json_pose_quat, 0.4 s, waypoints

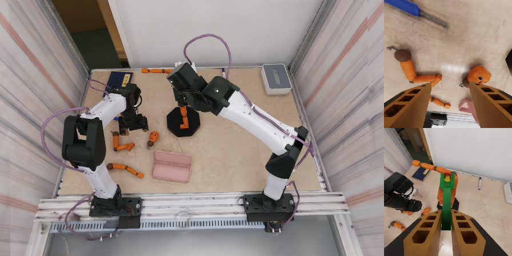R 320 16 344, 74 21 -64, 27 -96 0, 14. L 312 245 75, -1 0 -100, 20 -98 -1, 65. Camera -171 4 939, 50 -1 -87, -2 -100 0
{"right": {"position": [0.320, 0.016, 0.344], "rotation": [0.058, -0.898, -0.126, -0.418], "gripper": 0.014}, "left": {"position": [0.312, 0.245, 0.075], "rotation": [0.003, -0.995, -0.101, 0.007], "gripper": 0.065}}

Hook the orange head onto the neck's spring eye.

{"right": {"gripper": 0.000}, "left": {"position": [0.308, 0.189, 0.081], "rotation": [-0.008, -0.988, 0.148, -0.038]}}
